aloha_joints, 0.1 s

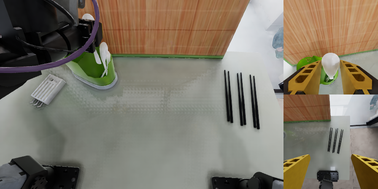R joints -13 78 97 -83 -7 -11, 277 -351 312, 45 2 -89, 0 -100 -3, 93. L joints -28 74 61 -13 -19 -7, 381 165 285, 90 -12 -42, -15 -99 -4, 38. Camera 61 -4 543, 43 5 -90, 6 -100 -3
[-0.490, 1.284, 1.056, -0.230, -0.325, -0.116, 0.41, -0.224, 1.354, 1.690, -1.454, -0.120, -0.184, 1.00]

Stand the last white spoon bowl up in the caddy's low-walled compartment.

[-0.480, 1.228, 0.892, 0.040, -0.300, -0.098, 0.17, -0.224, 1.354, 1.690, -1.454, -0.120, -0.184, 1.00]
